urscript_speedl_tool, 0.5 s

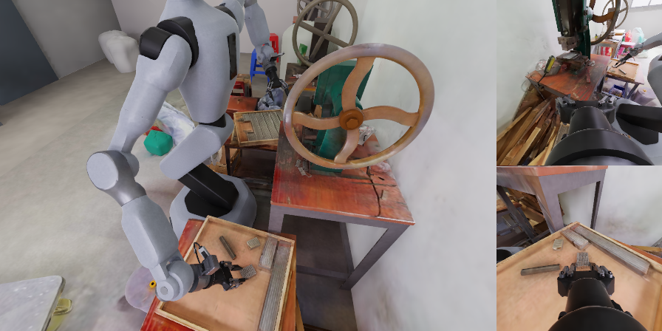R -20 838 314, 64 71 30, 43 0 -90, 41. L 180 532 1125, 27 57 -77, -95 1 -32, 89. Camera 645, 0 68 74, 100 0 0

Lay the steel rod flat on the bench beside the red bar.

speedl(in_tool([0.003, -0.002, 0.000, 0.01, 0.00, -0.01]), a=5) # right
rq_move(87) # right
speedl(in_tool([0.000, 0.000, -0.002, 0.00, 0.00, 0.00]), a=5) # left
rq_move(0) # left
